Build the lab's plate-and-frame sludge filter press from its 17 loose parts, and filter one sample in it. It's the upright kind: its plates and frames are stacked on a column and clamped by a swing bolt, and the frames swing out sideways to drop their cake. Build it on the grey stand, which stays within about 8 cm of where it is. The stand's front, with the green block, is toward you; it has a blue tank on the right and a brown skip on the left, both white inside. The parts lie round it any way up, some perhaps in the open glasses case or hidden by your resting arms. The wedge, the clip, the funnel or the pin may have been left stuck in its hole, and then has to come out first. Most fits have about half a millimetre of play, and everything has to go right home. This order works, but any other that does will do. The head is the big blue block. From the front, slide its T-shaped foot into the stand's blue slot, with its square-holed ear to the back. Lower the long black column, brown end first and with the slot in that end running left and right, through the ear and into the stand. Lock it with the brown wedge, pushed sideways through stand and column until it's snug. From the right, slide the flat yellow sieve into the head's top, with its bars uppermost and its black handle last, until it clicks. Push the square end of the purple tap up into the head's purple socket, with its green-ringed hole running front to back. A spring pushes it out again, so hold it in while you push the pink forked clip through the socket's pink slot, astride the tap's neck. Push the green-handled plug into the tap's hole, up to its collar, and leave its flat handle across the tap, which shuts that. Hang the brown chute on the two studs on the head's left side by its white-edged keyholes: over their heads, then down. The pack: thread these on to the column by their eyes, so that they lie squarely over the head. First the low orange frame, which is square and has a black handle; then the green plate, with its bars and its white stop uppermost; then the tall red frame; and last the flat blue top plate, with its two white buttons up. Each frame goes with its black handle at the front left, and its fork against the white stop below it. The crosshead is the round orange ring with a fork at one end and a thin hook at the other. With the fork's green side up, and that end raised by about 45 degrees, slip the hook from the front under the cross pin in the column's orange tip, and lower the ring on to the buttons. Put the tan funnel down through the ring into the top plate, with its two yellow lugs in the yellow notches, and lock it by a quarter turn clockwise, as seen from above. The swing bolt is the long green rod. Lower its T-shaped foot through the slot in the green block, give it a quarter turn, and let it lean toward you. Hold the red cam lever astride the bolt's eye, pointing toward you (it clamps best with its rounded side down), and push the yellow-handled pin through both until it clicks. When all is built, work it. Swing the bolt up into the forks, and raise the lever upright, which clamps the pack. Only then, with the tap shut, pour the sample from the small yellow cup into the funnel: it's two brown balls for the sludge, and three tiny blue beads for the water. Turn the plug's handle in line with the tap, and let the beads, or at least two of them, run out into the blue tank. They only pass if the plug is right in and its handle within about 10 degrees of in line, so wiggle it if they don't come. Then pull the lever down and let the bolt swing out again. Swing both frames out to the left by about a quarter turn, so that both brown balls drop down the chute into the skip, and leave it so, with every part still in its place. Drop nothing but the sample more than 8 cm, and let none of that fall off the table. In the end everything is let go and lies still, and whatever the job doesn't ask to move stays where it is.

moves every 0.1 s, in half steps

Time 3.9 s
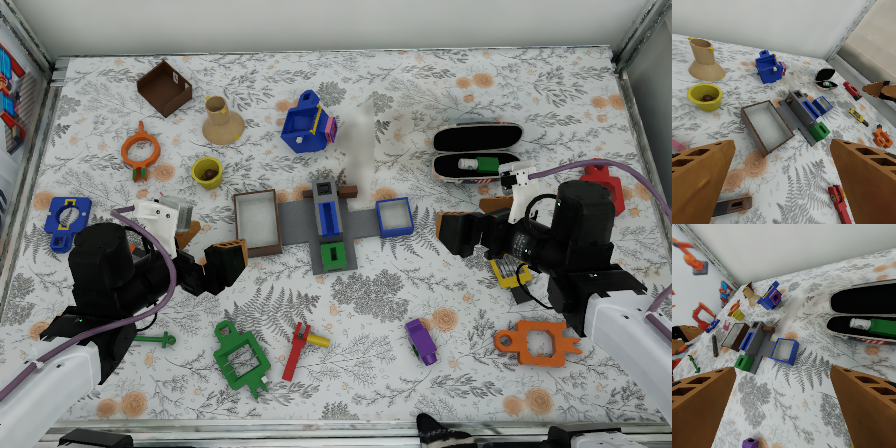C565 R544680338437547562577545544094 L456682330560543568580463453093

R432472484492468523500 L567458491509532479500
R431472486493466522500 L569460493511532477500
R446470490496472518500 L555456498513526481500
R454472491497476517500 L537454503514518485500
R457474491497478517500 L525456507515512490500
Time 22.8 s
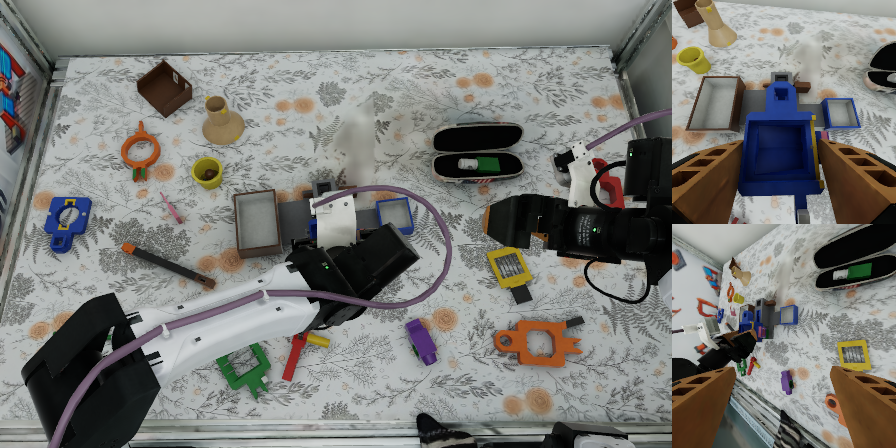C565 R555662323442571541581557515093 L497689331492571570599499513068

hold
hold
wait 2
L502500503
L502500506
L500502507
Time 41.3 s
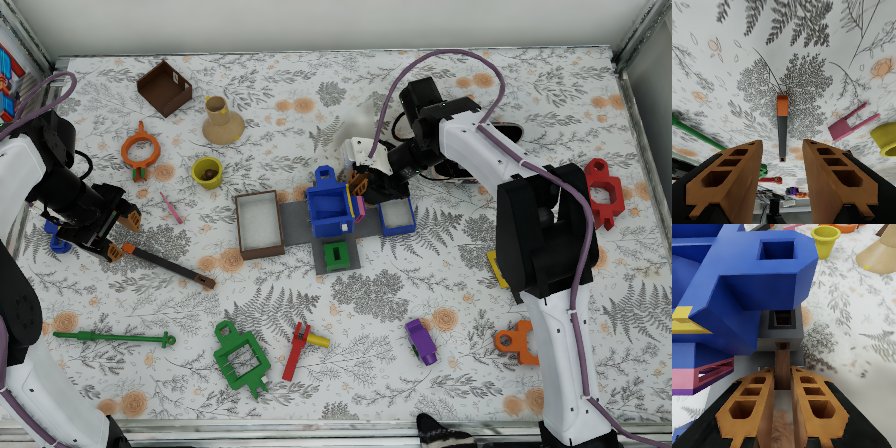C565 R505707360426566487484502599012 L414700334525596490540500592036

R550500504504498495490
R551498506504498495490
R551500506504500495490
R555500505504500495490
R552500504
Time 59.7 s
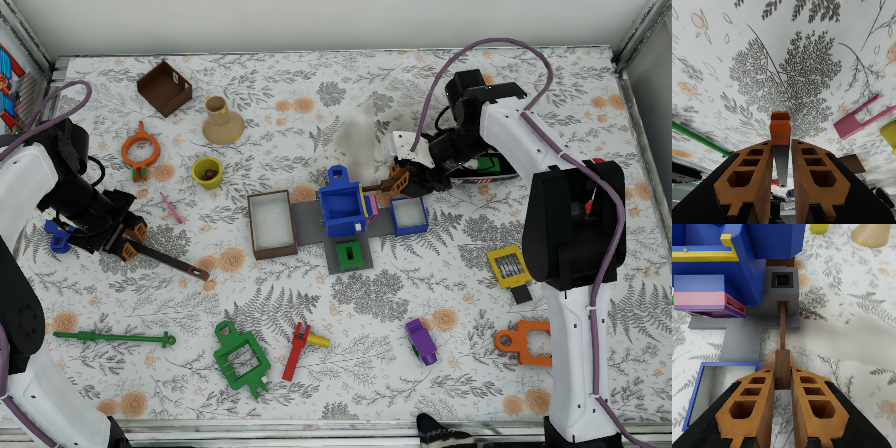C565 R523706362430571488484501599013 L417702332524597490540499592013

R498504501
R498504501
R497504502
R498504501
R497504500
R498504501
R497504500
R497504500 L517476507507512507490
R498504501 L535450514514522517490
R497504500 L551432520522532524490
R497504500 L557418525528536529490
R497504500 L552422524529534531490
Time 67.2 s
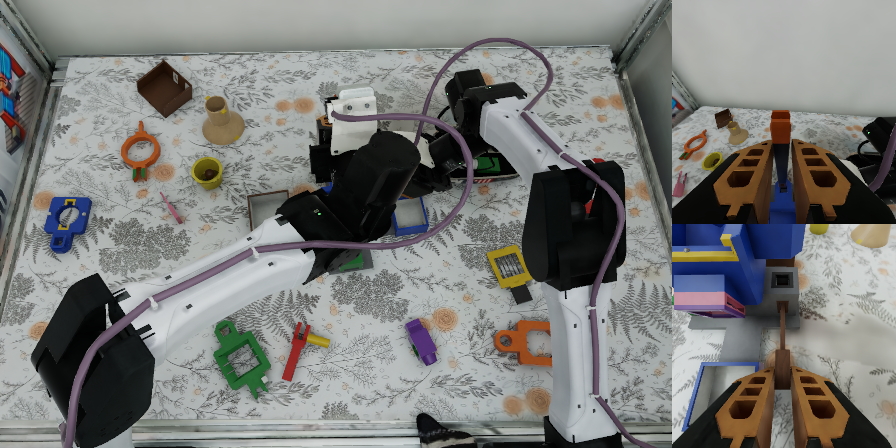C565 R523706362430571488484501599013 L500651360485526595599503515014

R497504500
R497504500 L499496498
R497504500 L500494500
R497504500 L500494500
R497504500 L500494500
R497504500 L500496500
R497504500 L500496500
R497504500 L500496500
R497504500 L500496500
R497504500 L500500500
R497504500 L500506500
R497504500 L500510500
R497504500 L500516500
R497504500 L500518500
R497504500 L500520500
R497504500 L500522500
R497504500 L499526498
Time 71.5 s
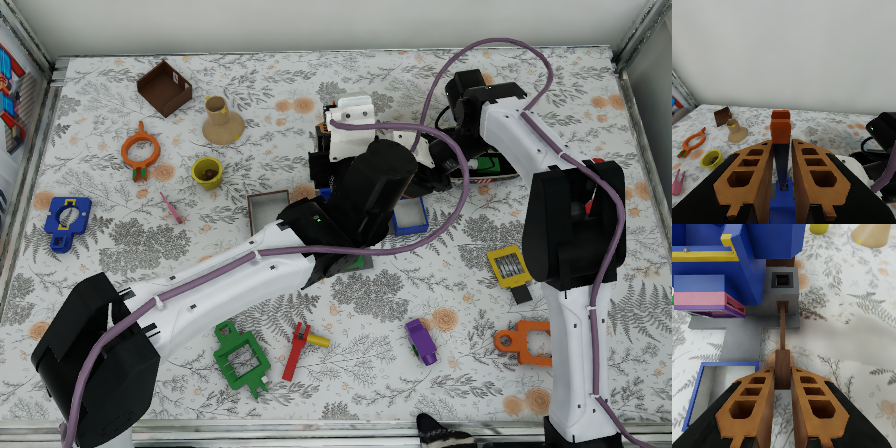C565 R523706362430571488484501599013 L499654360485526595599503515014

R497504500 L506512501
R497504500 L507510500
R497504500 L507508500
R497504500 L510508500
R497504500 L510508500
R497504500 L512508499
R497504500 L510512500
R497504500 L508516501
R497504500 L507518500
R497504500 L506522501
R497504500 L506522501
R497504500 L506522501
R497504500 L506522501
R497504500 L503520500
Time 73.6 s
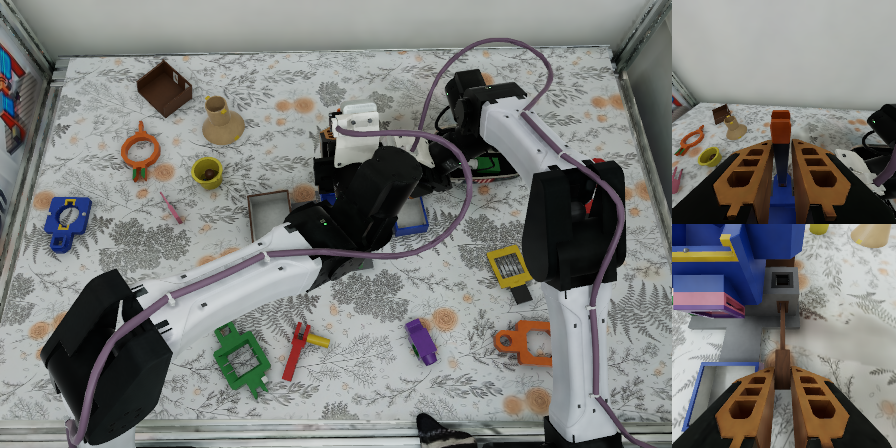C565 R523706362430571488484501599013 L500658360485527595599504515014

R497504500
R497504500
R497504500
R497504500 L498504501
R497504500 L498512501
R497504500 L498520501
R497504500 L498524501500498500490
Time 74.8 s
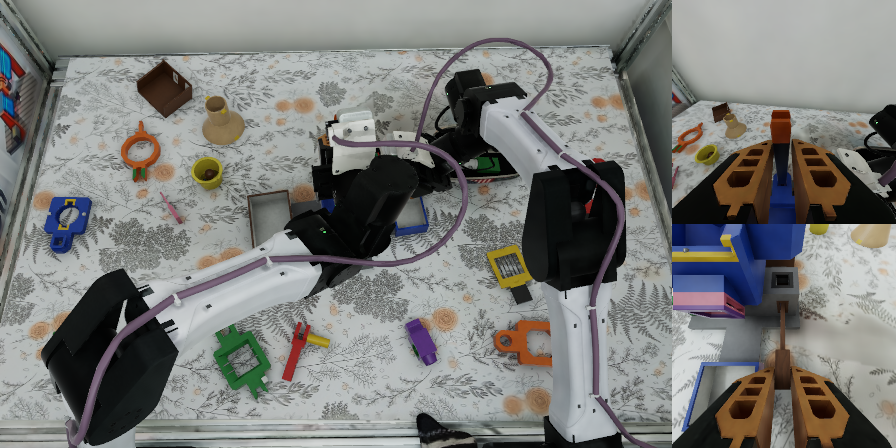C565 R523706362430571488484501599013 L500659359483524596599501517014

R497504500 L505574504495502503490
R497504500 L507584503492504506490
R497504500 L508594501490506507490
R497504500 L510604500487508509490
R497504500 L510612500484508509490
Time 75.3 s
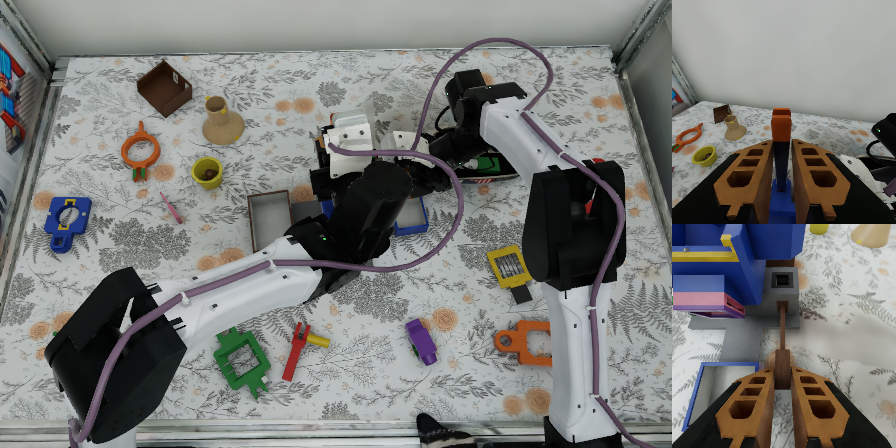C565 R523706362430571488484501599013 L499659359481519596598498519013

R497504500 L512614499481508511490
R497504500 L512620499479508512490
R497504500 L512626499478510511490
R497504500 L512632499477510512490
R497504500 L512634499477510512490
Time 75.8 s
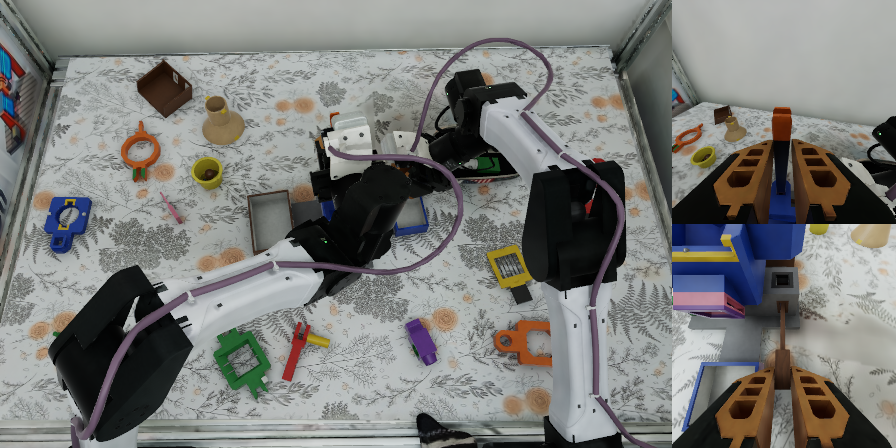C565 R523706362430571488484501599013 L499659360480516597598496521013

R497504500 L512636499475512513490
R497504500 L513638498472512513490
R497504500 L513642498470512514490
R497504500 L513644498470514514490
R497504500 L513642498470514514490
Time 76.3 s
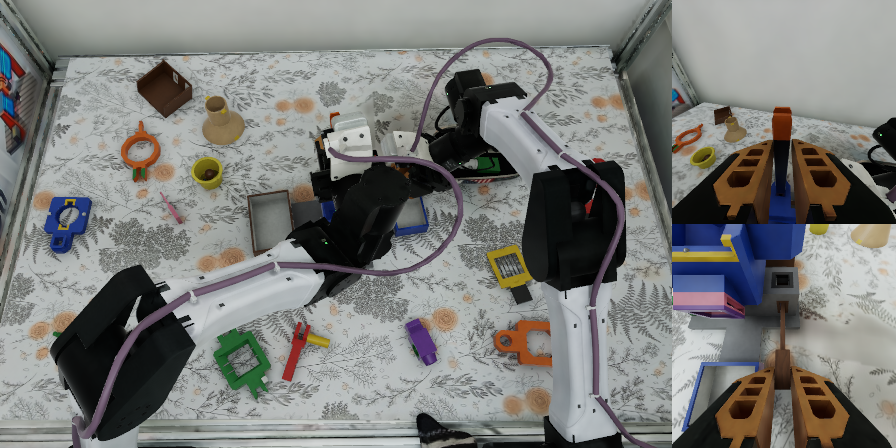C565 R523706362430571488484501599013 L499659360480515597598496521014

R497504500 L513644498470514514490
R497504500 L513644498470514514490
R497504500 L513644498470514514490
R497504500 L513644498469514515490
R497504500 L513644498469514515490
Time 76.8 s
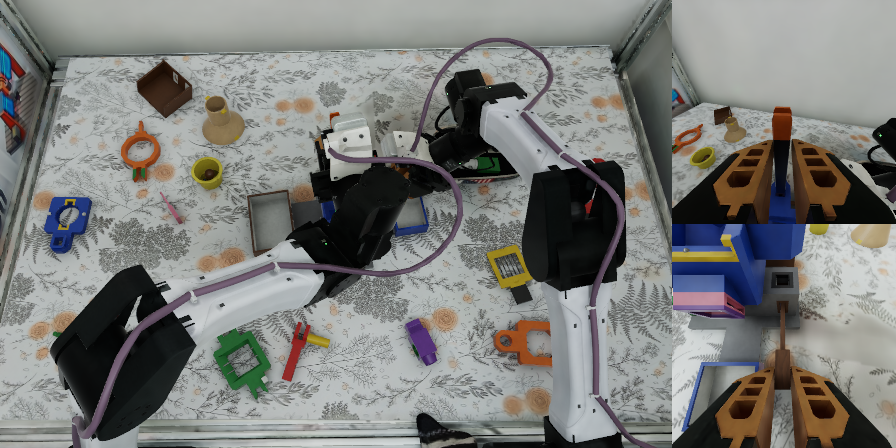C565 R523706362430571488484501599013 L499659360480515597598496521014

R497504500 L513644498469512515490
R497504500 L513642498470514514490
R497504500 L513642498470514514490
R497504500 L513642498470514514490
R497504500 L513644498469514515490
R497504500 L513644498469514515490
R497504500 L513644498469514515490
R497504500 L500500500500500500490
R497504500
R497504500 L500506500
R497504500 L503508500
R497504500 L503508500
R497504500 L503508500
R497504500 L503508500
R497504500 L503508500
R497504500 L503508500
R497504500 L503508500
R497504500 L503508500
R497504500 L501508502
R497504500 L501510502
R497504500 L502510503500502503490
R497504500 L504512502
R497504500 L505514504501504504490
R497504500 L505516504500504507490
R497504500 L506518505500504507490
R497504500 L507520507500506507490
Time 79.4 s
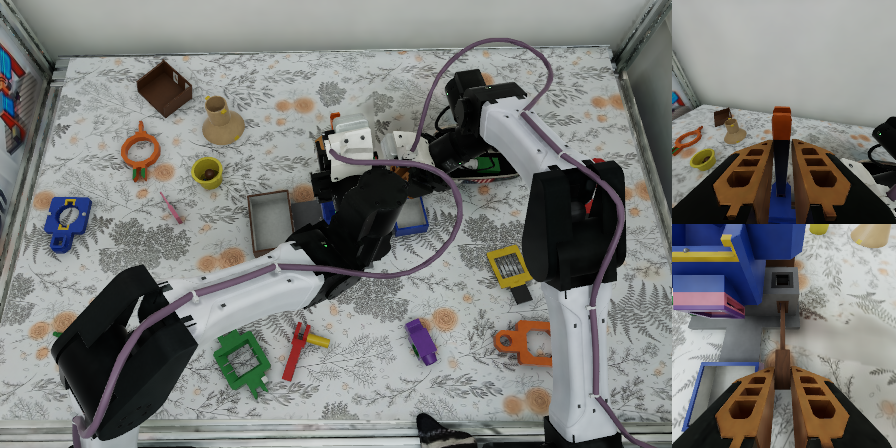C565 R523706362430571488484501599013 L499659360480514597598497520014

R497504500 L507522507500506507490
R497504500 L509526506500506507490
R497504500 L513532505499506506490
R497504500 L512538503499506506490
R497504500 L512542499498504504490
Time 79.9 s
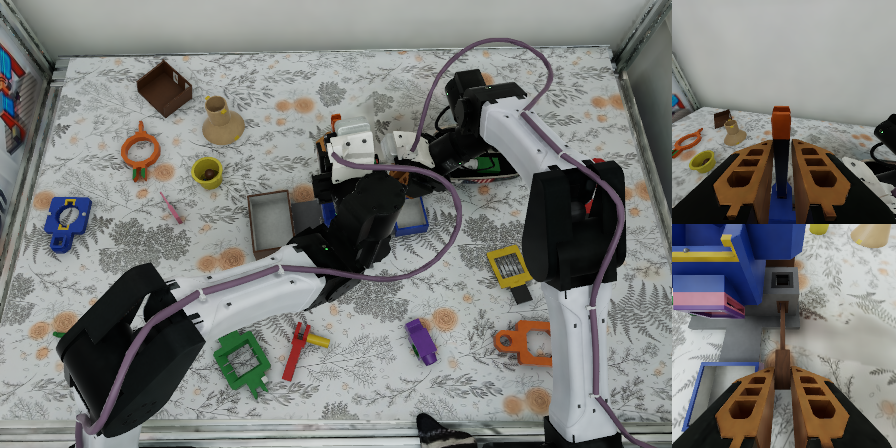C565 R523706362430571488484501599013 L499661360481512597598499520013

R497504500 L509542499498504504490
R497504500 L506540498495504503490
R497504500 L503540500495504503490
R497504500 L502546503496504505490
R497504500 L505550504496504505490
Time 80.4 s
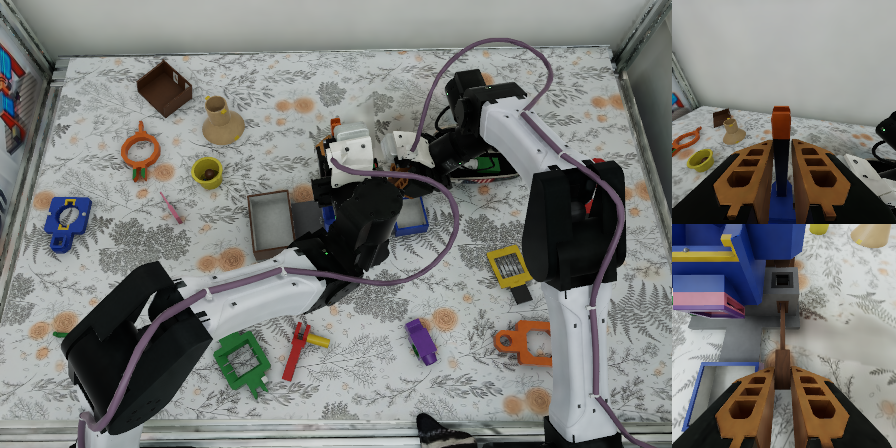C565 R523706362430571488484501599013 L499662360481511597598498520013

R497504500 L507556507493504505490
R497504500 L509562506492504506490
R497504500 L513568505492506506490
R497504500 L514574502492506506490
R497504500 L512578499490506507490
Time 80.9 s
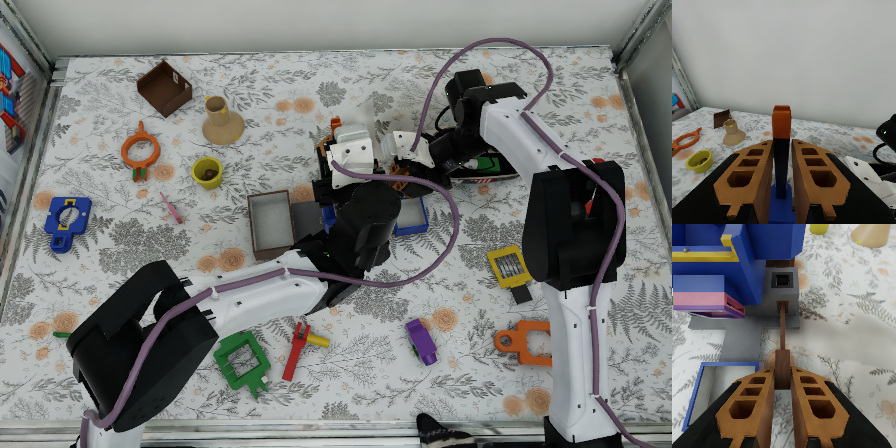C565 R523706362430571488484501599013 L499662360480508598598497521014

R497504500 L510584497489506505490
R497504500 L508590497487508507490
R497504500 L506596498486508508490
R497504500 L506602501486508508490
R497504500 L508608504484508509490
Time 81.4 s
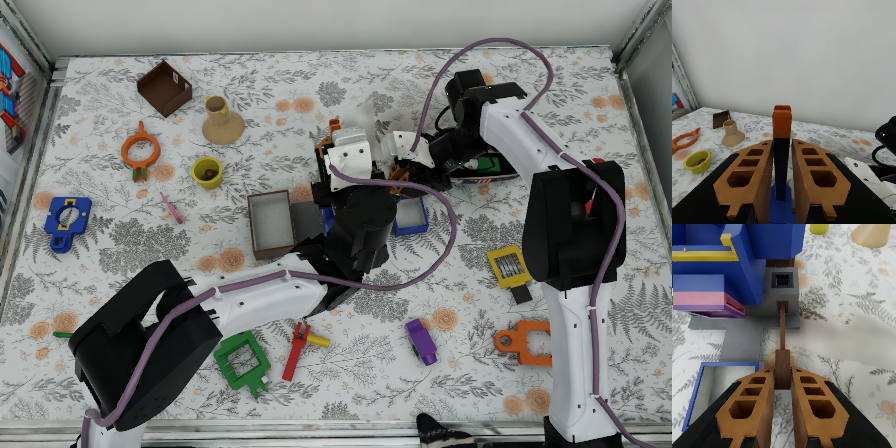C565 R523706362430571488484501599013 L498662359480506598598495520014

R497504500 L509612506483508510490
R497504500 L509612506481508511490
R497504500 L511616505481508511490
R497504500 L511622502479508512490
R497504500 L511622502479508512490
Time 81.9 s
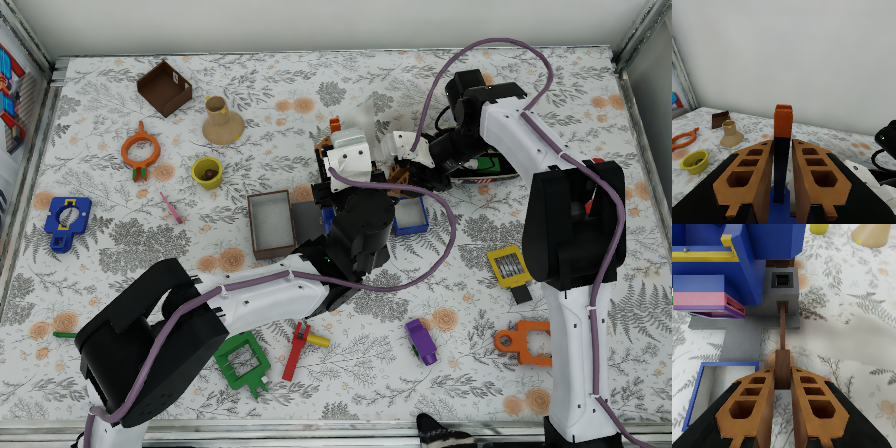C565 R523706362430571488484501599013 L498662360479504598597493521014

R497504500 L510624500478510513490
R497504500 L510624500476510515490
R497504500 L510626500474510516490
R497504500 L512628499474510516490
R497504500 L510628500474510516490
R497504500 L510628500474510516490
R497504500 L512628499474510516490
R497504500 L510628500474510516490
R497504500 L512626499474510516490
R497504500 L512628499474510516490
R497504500 L510628500474510516490
R497504500 L510628500474510516490
R497504500 L510628500474510516490
R497504500 L510628500474510516490
R497504500 L510628500474510516490
R497504500 L512628499474510516490
R497504500 L512628499474510516490
R497504500 L500500500500500500490
R497504500
R497504500 L500506500
R497504500 L500508500
R497504500 L500508500
R497504500 L500508500
R497504500 L500508500
R497504500 L500508500
R497504500 L500508500
R497504500 L500508500
R497504500 L500508500
R497504500 L500508500
R497504500 L503510500497502502490
R497504500 L503512500495502503490
R497504500 L504514502493502505490
R497504500 L505516504492504506490
R497504500 L507518503489504508490
R497504500 L508518504489506508490
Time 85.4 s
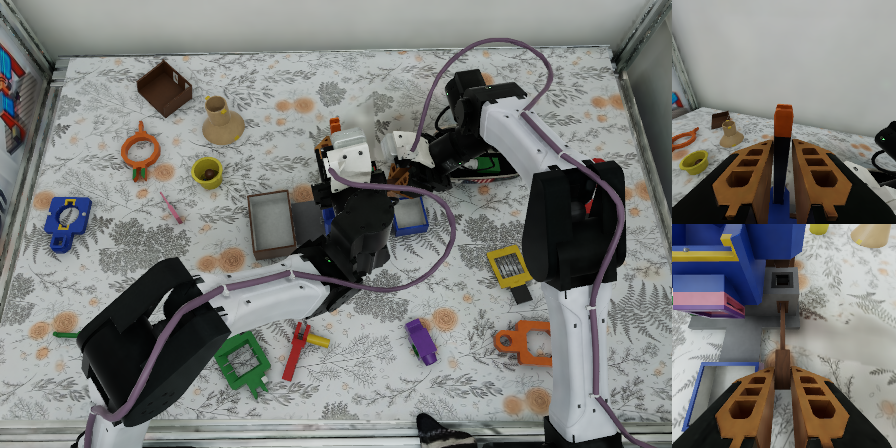C565 R523706362430571488484501599013 L498662360479504598597492521014

R497504500 L508520504486506508490
R497504500 L508522504484506509490
R497504500 L514526502484506509490
R497504500 L517532500487506509490
R497504500 L518538494489506508490
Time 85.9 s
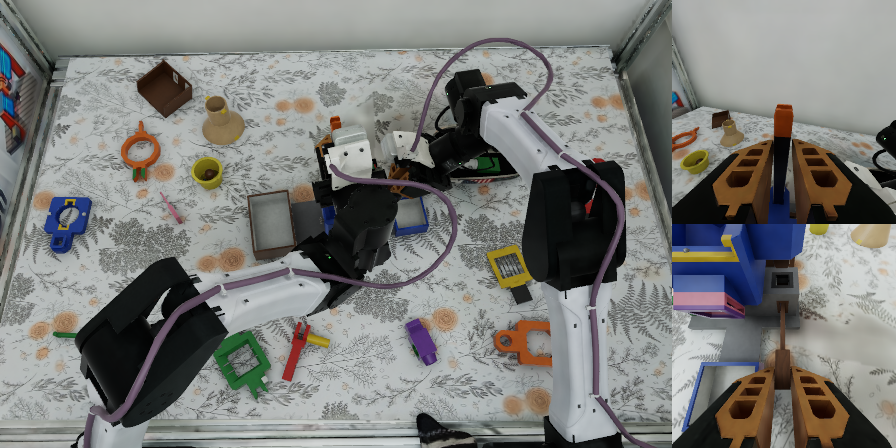C565 R523706362430571488484501599013 L499663360479505598597493522014

R497504500 L516542491489506508490
R497504500 L509548491489506508490
R497504500 L503554488489506508490
R497504500 L500558493489506508490
R497504500 L498564497487506509490
R497504500 L501570502487506512490
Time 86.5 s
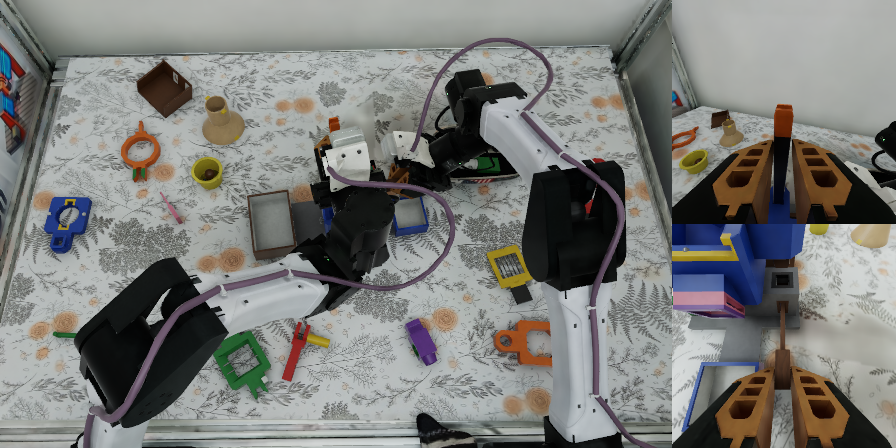C565 R523706362430571488484501599013 L498663360479505598597492521014

R497504500 L505576507485506513490
R497504500 L515580504485506513490
R497504500 L521586502485506513490
R497504500 L519592496485506513490
R497504500 L519596492484506512490
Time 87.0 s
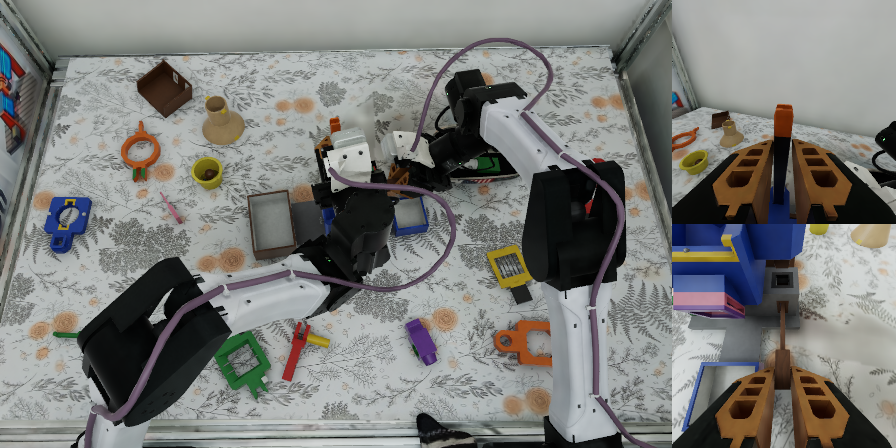C565 R523706362430571488484501599013 L498663360479504598597492522014

R497504500 L511600492484506512490
R497504500 L504606492484506512490
R497504500 L501612494484506512490
R497504500 L499616498482506513490
R497504500 L500616500480506514490
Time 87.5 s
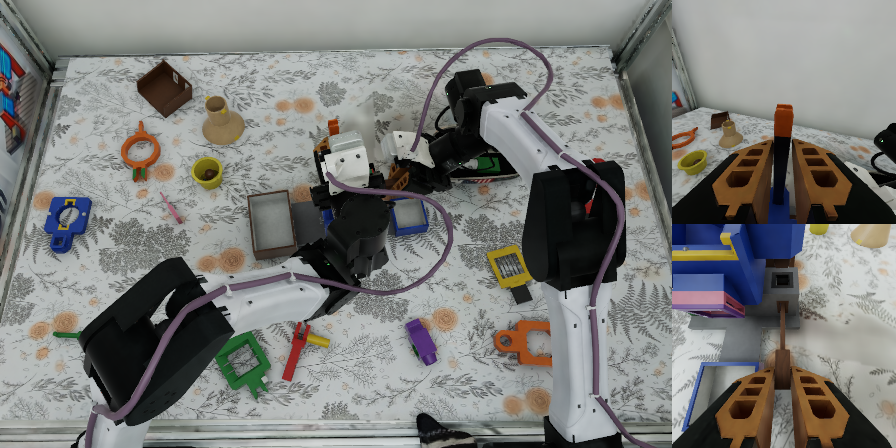C565 R523706362430571488484501599013 L498663359479502598597490521014

R497504500 L507622500479506515490
R497504500 L514626500477508516490
R497504500 L514628500477508516490
R497504500 L514630500476508517490
R497504500 L514630500474508519490
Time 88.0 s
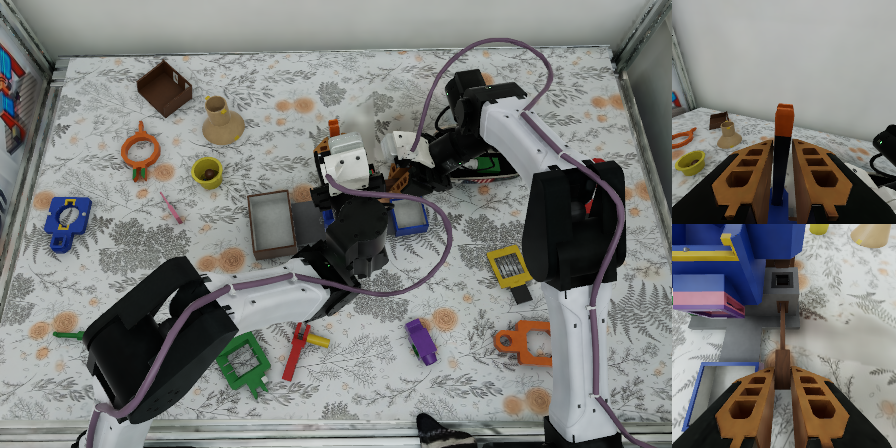C565 R523706362430571488484501599013 L498663359479500598597489521015

R497504500 L512632499474508519490
R497504500 L512634499472508520490
R497504500 L512634499472508520490
R497504500 L513634498472508520490
R497504500 L513634498472508520490
R497504500 L513634498472508520490
R497504500 L512634499472508520490
R497504500 L512634499472508520490
R497504500 L512634499472508520490
R497504500 L513634498472508520490
R497504500 L513634498472508520490
R497504500 L512634499472508520490
R497504500 L512634499472508520490
R497504500 L512634499472508520490
R497504500 L513634498472508520490
R497504500 L500500500500500500490
R497504500
R497504500 L500506500
R497504500 L503508500
R497504500 L503508500
R497504500 L503508500
R497504500 L503508500
R497504500 L503508500
R497504500 L503508500
R497504500 L502508499
R497504500 L503508500
R497504500 L503508500
R497504500 L503510500495502503490
R497504500 L504512502492502506490
R497504500 L505514504487502507490
R497504500 L507514503486504508490
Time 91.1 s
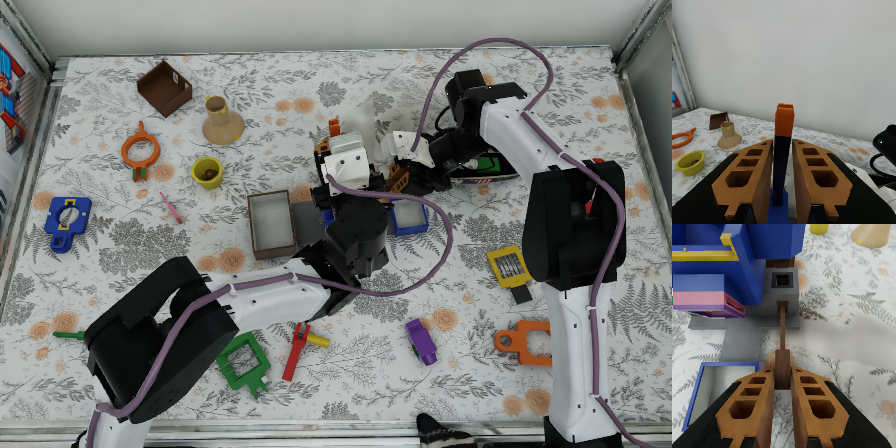C565 R523706362430570488484501599013 L498663359479500598597489521015

R497504500 L508516504484504509490
R497504500 L508518504481504511490
R497504500 L510520503480506514490
R497504500 L508522501479506515490
R497504500 L513526498482506513490
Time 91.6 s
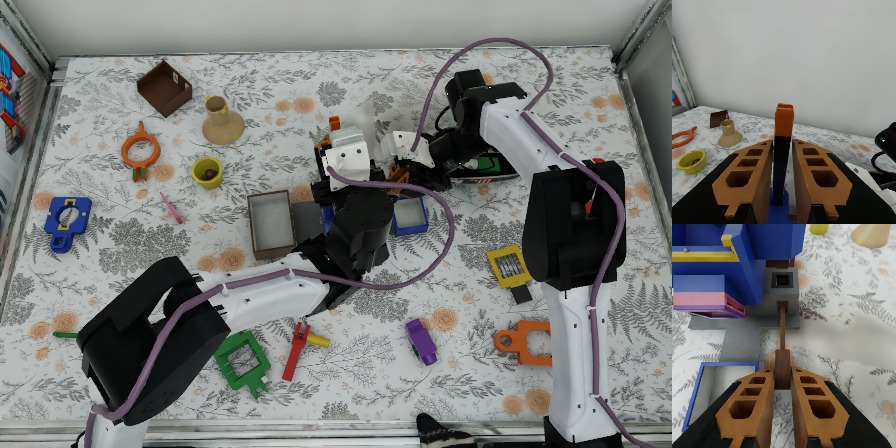C565 R523706362430570488484501599013 L498663360479505598597491521015

R497504500 L518532497483506514490
R497504500 L517538493485506513490
R497504500 L515544490487504512490
R497504500 L510548486487504512490
R497504500 L504554485487504512490
R497504500 L499560488485504513490
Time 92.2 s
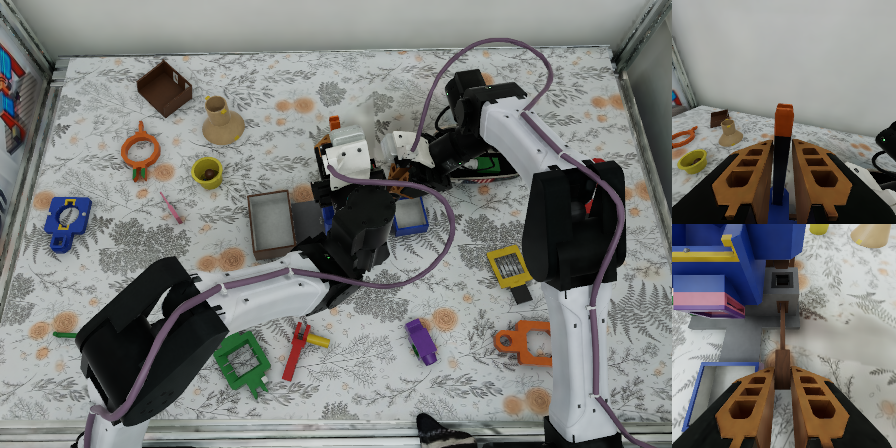C565 R523706362430570488484501599013 L498663360479505598597491521015

R497504500 L497566492485504513490
R497504500 L500572497485504513490
R497504500 L504578502484504516490
R497504500 L510584500484504516490
R497504500 L516590498484506516490
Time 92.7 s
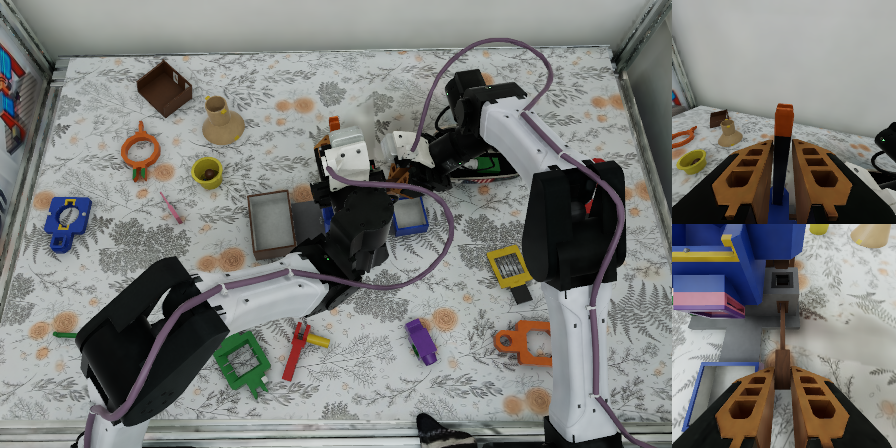C565 R523706362430570488484501599013 L498663360479504598597491521015

R497504500 L517594493483506514490
R497504500 L515600490482506516490
R497504500 L509606489482506516490
R497504500 L505610487482506516490
R497504500 L505612487482506516490
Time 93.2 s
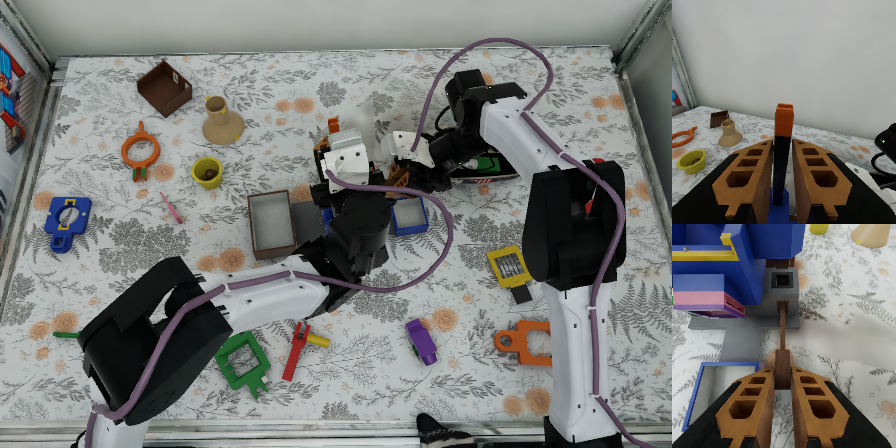C565 R523706362430570488484501599013 L498663360479503598597490521015

R497504500 L507616493480506517490
R497504500 L508622497478506518490
R497504500 L509624499477506519490
R497504500 L509624499476506517490
R497504500 L508626497474506519490
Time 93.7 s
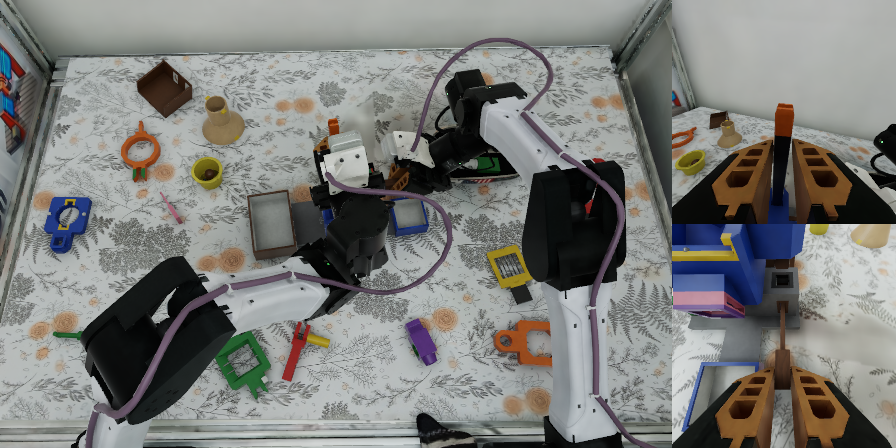C565 R523706362430570488484501599013 L498663360479501598597489521015

R497504500 L508628497474506519490
R497504500 L508630497474506519490
R497504500 L508630497474506519490
R497504500 L508630497472506520490
R497504500 L508630497472506520490
R497504500 L508630497474506519490
R497504500 L508630497474506519490
R497504500 L509630496472506520490
R497504500 L509630496472506520490
R497504500 L508630497474506521490
R497504500 L508630497474506521490
R497504500 L508630497472506520490
R497504500 L508630497472506520490
R497504500 L508630497472506520490
R497504500 L508630497472506520490
R497504500 L500500500500500500490
R497504500
R497504500 L502506499
R497504500 L502508499
R497504500 L502508499
R497504500 L500508500
R497504500 L502508499
R497504500 L502508499
R497504500 L502508499
R497504500 L502508499
R497504500 L502508499
R497504500 L502508499
R497504500 L503508500498502504490
R497504500 L504508499497502507490
R497504500 L506506498497504510490
R497504500 L507506500497504512490
R497504500 L507506500496506515490
R497504500 L507506500497506517490
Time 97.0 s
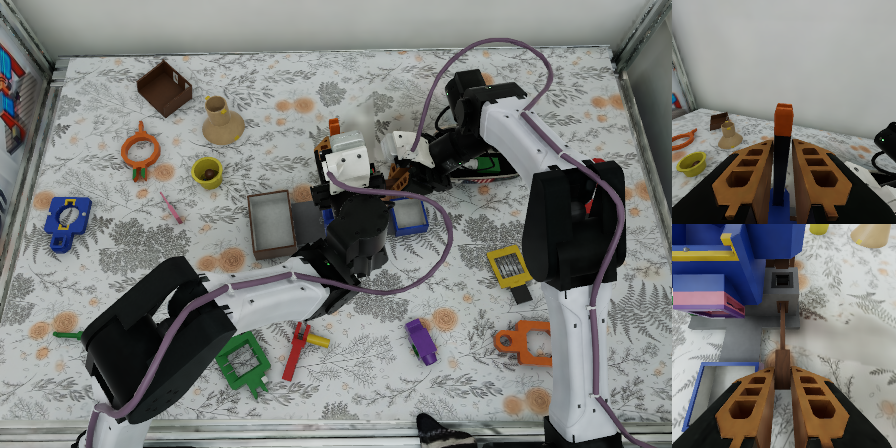C565 R523706362430570488484501599013 L498663360479501598597491521014

R497504500 L509504499496506518490
R497504500 L509504499497506520490
R497504500 L508504501497506520490
R497504500 L508504501497508520490
R497504500 L508500501497506517490
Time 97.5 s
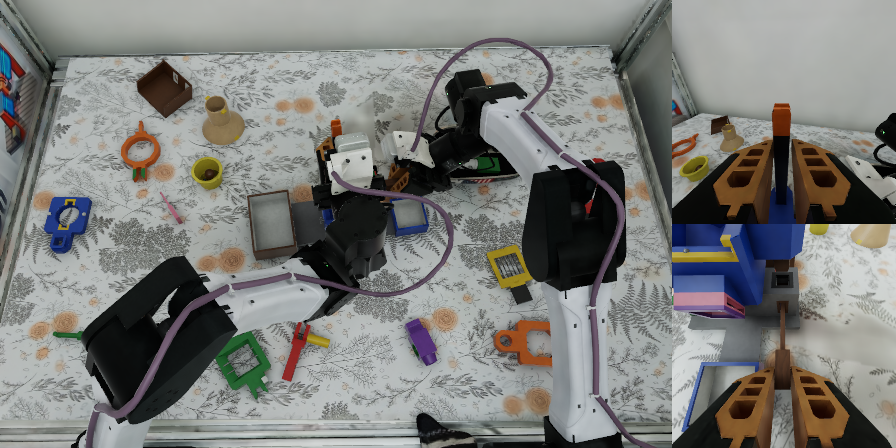C565 R523706362430570488484501599013 L499663360481501598598498519014

R497504500 L507492503499506513490
R497504500 L506484501500504510490
R497504500 L502474499500502507490
R497504500 L505470497500502507490
R497504500 L505466497502502506490
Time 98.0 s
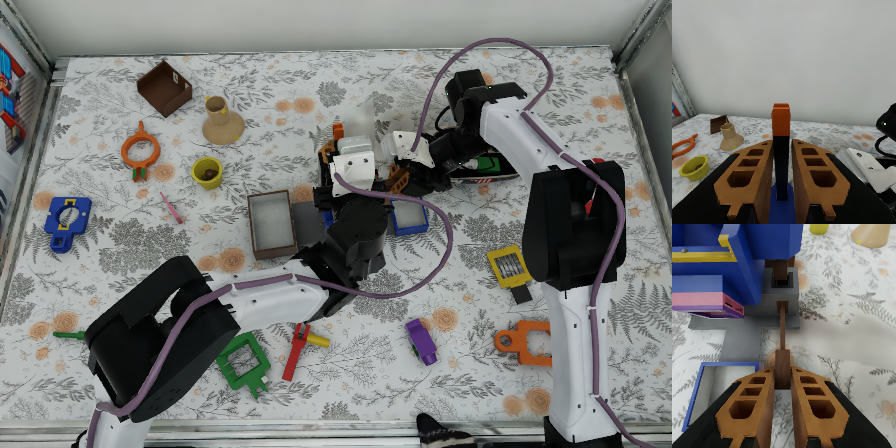C565 R523706362430570488484501599013 L499666360483502599599501517013

R497504500 L506460498502502506490
R497504500 L506456501
R497504500 L503454500
R497504500 L500450500
R497504500 L500450500
R497504500 L500450500
R497504500 L502450499
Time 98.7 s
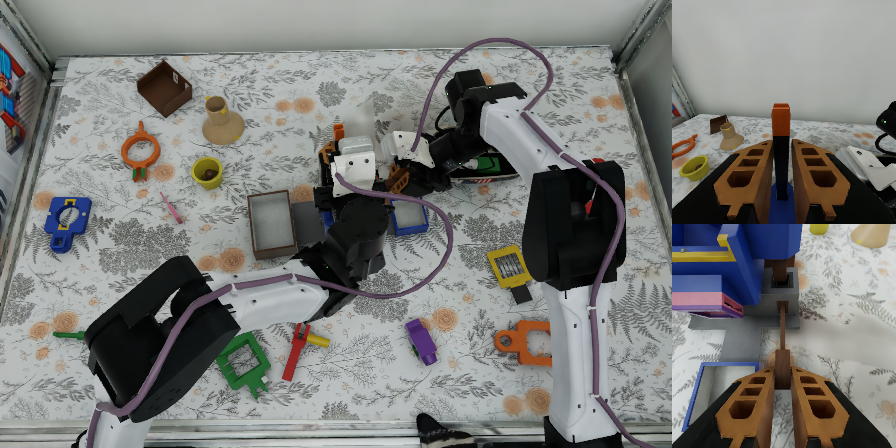C565 R523706362430570488484501599013 L500666360484503599599502516013

R497504500 L502450499
R497504500 L500450500
R497504500 L498450501
R497504500 L497452500507498500490
R497504500 L497452500506498498490
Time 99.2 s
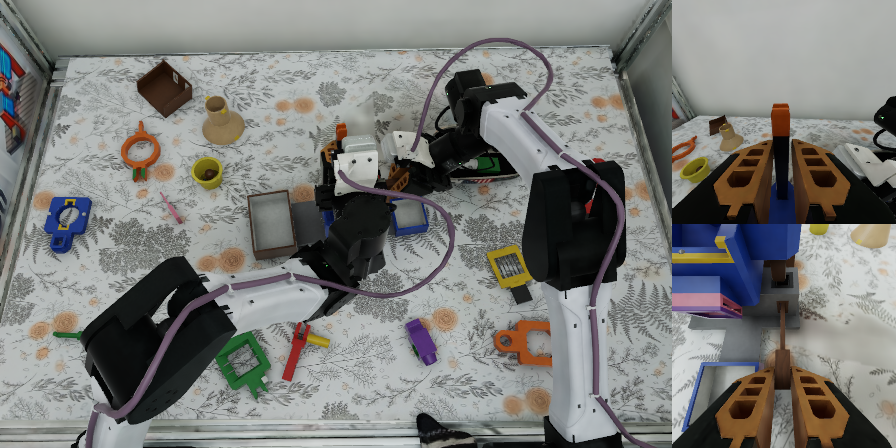C565 R523706362430570488484501599013 L500666360485505599599505514013

R497504500 L497454500508498497490
R497504500 L497454500508498497490
R497504500 L497456500509498496490
R497504500 L496456501509498496490
R497504500 L496456501509498496490
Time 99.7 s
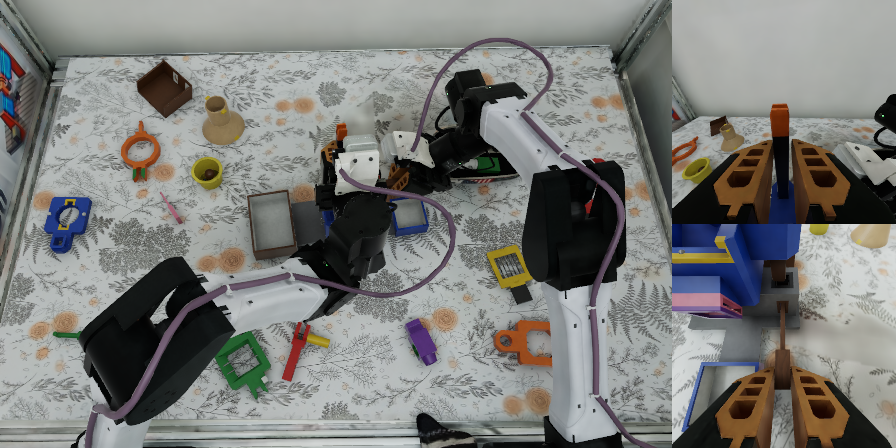C565 R523706362430570488484501599013 L500666360485505599599507514013

R497504500 L496458501508498494490
R497504500 L497458500510498493490
R497504500 L497460500510498493490
R497504500 L497460500509498491490
R497504500 L497460500509498491490
